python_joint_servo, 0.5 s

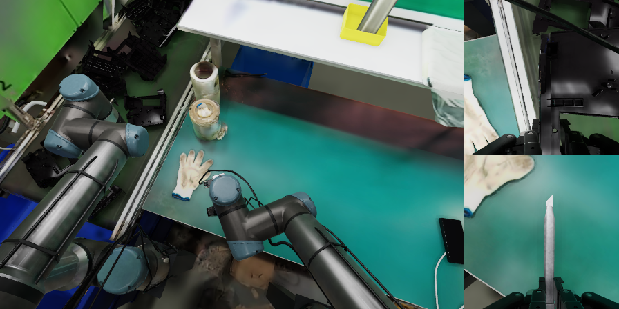R joints 130 -84 123 -129 -90 186, 258 92 83, 0 0 -100, 55 -83 0, 13. L joints 100 -99 123 -113 -90 22, 361 495 167, 0 0 -100, 22 98 -1, 28. Camera 134 31 915, 37 12 -92, 31 -95 0
right.servo_j([2.268, -1.473, 2.148, -2.248, -1.566, 3.252])
right.gripper.move(0.013)
left.servo_j([1.738, -1.734, 2.146, -1.977, -1.575, 0.392])
left.gripper.move(0.028)

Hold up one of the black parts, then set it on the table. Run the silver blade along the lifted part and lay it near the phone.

right.servo_j([2.200, -1.526, 2.179, -2.261, -1.547, 3.106])
right.gripper.move(0.000)
left.servo_j([1.681, -1.743, 2.128, -1.930, -1.592, 0.222])
left.gripper.move(0.000)
